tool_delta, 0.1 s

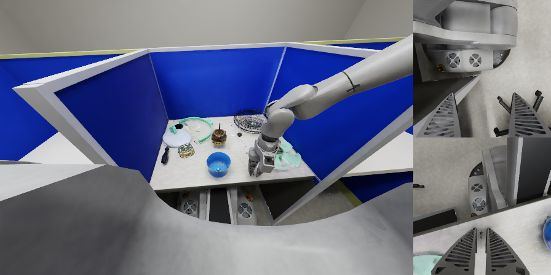R 223 537 327, 0 100 -1, -98 0 21, 21. L -246 634 78, 1 99 16, -6 16 -99, 119. Base. Head 4 42. Camera 556, -2 66 75, 100 3 0

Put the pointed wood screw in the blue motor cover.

R501501503500500500499 L500500500500500500500 B500500500
